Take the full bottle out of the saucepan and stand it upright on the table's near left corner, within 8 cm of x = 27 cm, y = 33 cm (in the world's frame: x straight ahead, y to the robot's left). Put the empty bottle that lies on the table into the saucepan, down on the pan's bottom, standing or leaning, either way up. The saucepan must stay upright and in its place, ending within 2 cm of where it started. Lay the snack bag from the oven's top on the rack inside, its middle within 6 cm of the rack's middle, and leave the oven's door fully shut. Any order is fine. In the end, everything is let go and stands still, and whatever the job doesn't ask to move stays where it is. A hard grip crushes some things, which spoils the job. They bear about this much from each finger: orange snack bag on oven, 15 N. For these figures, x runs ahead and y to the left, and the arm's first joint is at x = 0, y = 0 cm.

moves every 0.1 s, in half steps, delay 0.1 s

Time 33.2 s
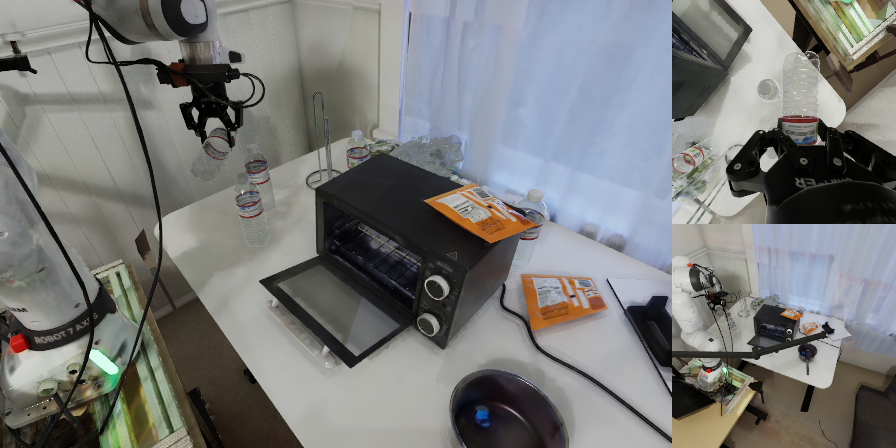C538 R427597451497598478401500510061e392480365

R657432438505546497490
R656432441505546497490
R658434440506546499490
R654438428505546497490
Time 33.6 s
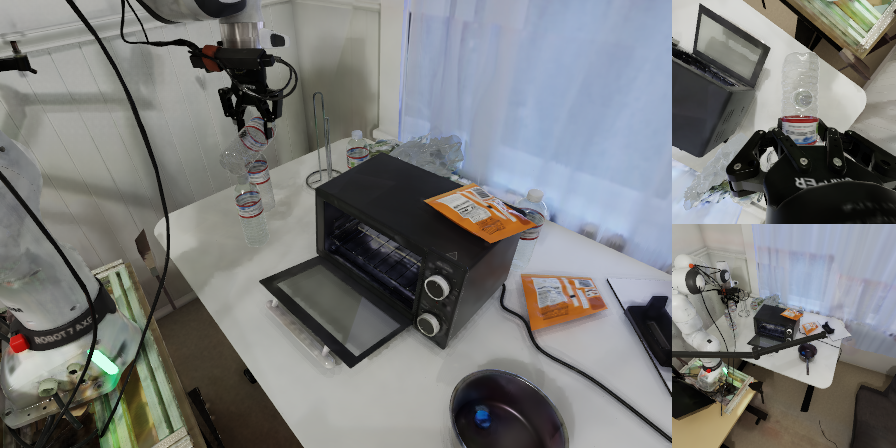C538 R453588441495598482406501534061e392479361

R650444419507548496490
R642452405506548495490
R634460394507550492490
R622468378506550490490
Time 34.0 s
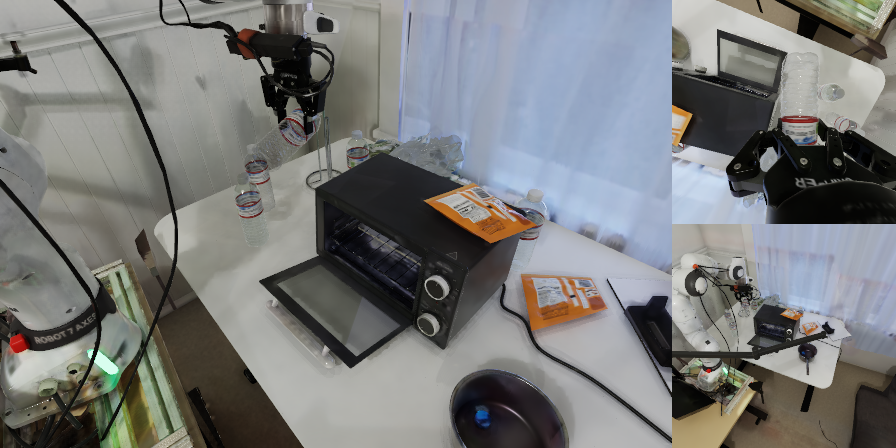C538 R474581429494599487415502552061e395479358

R612474367507550487490
R600482357508548485490
R593488352508548480490
R585496345509546478490
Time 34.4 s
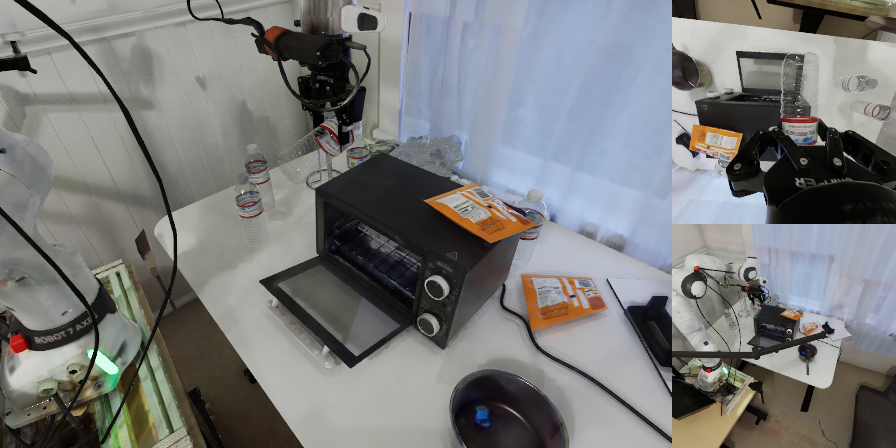C538 R494576405496600492432503573061e396479354

R579502341509546478490
R577504338509544478490
R577504338506544477490
R579504337506544477490
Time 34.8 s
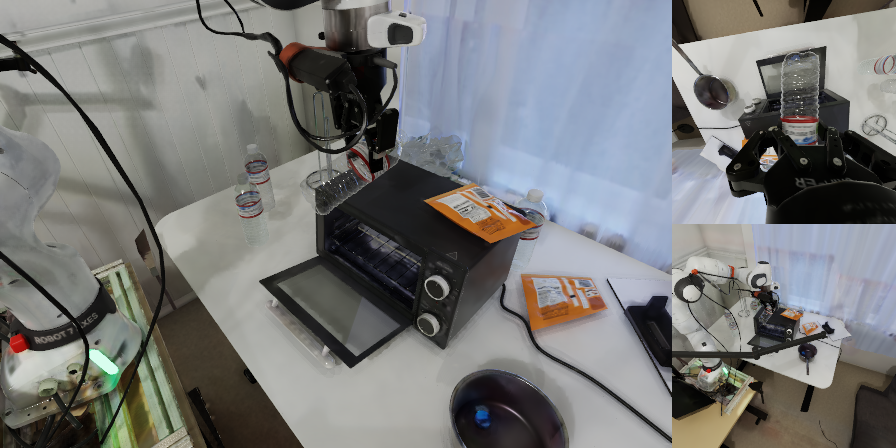C538 R508576379504600496450505587061e394478350

R579504338506544477490
R581504338507544478490
R584506338507544478490
R589510340508544480490
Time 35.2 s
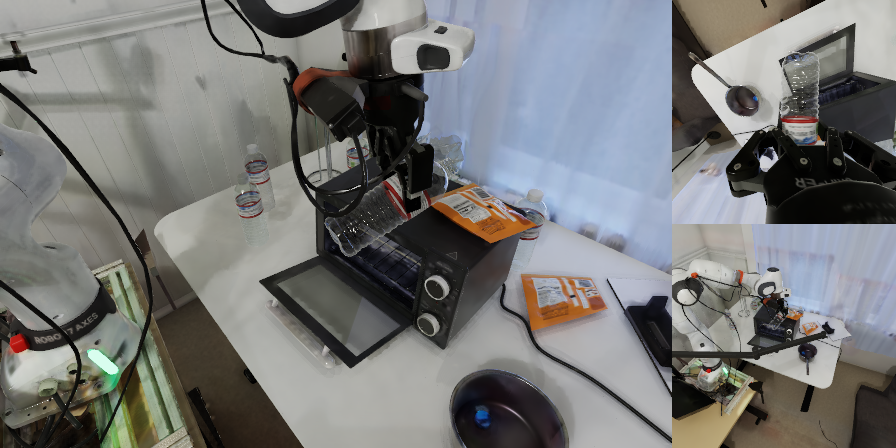C538 R519575353513599498471506595061e395478347

R597510343508544480490
R606512343508544480490
R613512342505544479490
R622530351503546471490
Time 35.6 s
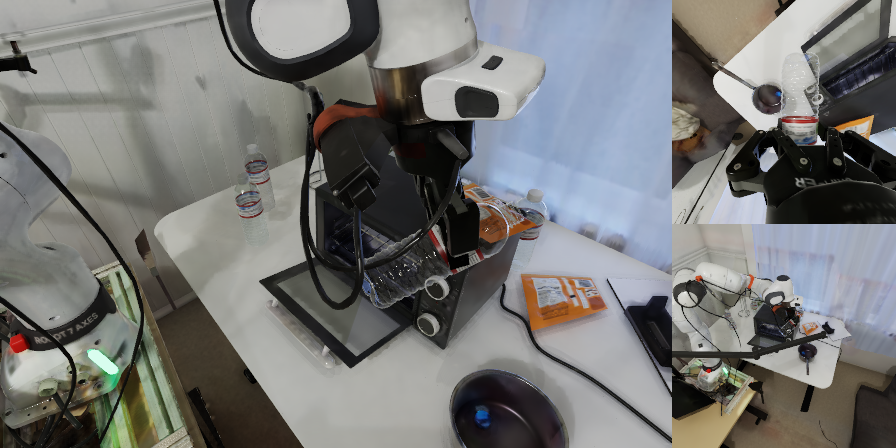C538 R529575328523597499492503600061e401479344

R631548360502548465490
R638584396496548453490
R643612427492546444490
R627634462491538446490
